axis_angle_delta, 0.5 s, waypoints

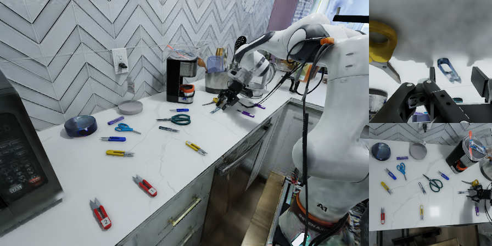R 506 -366 20, 27 60 -76, -89 45 4, 52. Camera 152 512 478, 48 -70 -53, -81 -59 5

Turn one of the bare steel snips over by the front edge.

position: 0.8 -0.3 -0.4; rotation: 0.22 -0.96 0.18 2.6; gripper: 1.2
